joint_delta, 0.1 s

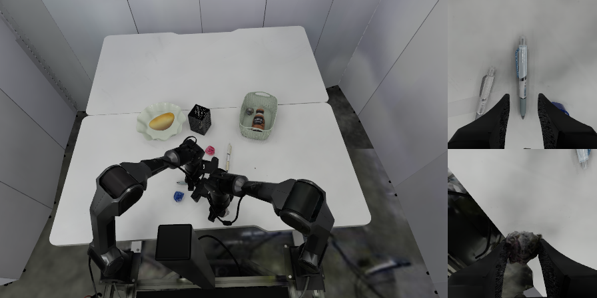R joints 58 105 -64 1 57 -4, 164 -37 75, -4 -4 -100, 87 -49 -2, 36. L joints -43 116 -78 6 58 49, 292 69 53, 1 9 -100, -100 8 -1, 33. Camera -124 -49 963, 52 0 -86, -2 -100 -1

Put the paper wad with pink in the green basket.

R484510474501502483464 L500501500500500500499
